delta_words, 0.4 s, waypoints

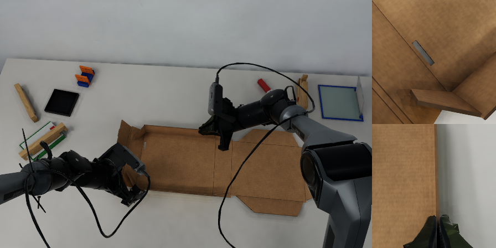R 50 775 377, -71 70 7, 10 0 100, 2. L -150 795 238, 40 90 16, 69 -18 -70, 98. Camera 821, 0 89 46, 100 0 0

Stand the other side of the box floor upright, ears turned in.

R close 2 L right 1 up 6 away 10 tipaway 1 ccw 1
